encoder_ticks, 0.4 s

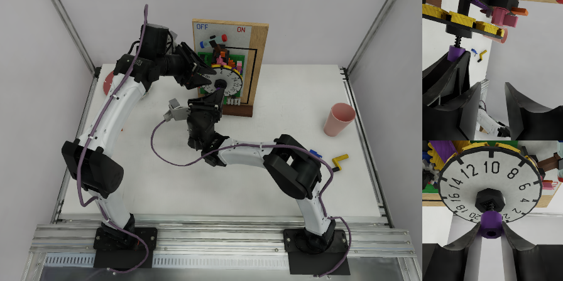R joints 56 121 80 41 65 -92, 406 6 250, 99 -15 0, 0 2 100, 26. L joints -21 103 112 -46 29 -62, 397 39 345, 48 -71 -52, 18 -50 85, 33. Camera -169 18 962, 49 2 -87, 1 -100 -1
2688,3420,2955,2518,2790,997,26,1812,3218,3323,1530,2379,1339,33

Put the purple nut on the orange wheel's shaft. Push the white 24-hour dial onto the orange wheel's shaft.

2688,3420,2955,2518,2790,997,0,1923,3323,3412,1423,2202,1241,31
